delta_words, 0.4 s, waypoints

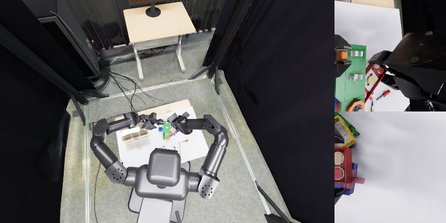R 100 1201 337, 0 100 1, 67 1 -74, 65. L -22 1165 373, 84 54 1, 1 0 -100, 16. Camera 1294, 2 92 38, 100 -2 0

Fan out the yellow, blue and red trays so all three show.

R down 3 near 1 tipaway 0 close 3 L right 0 tipaway 0 close 16
